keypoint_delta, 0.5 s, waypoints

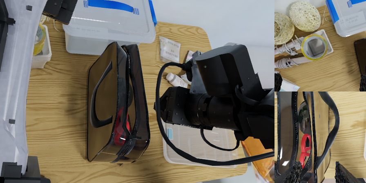R 262 462 216, -18 92 35, 98 18 4, 42. L -26 401 355, 7 88 47, 99 2 -17, 94. Camera 718, 35 83 43, 92 -39 0

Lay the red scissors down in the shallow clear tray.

R451521496502499497490501494
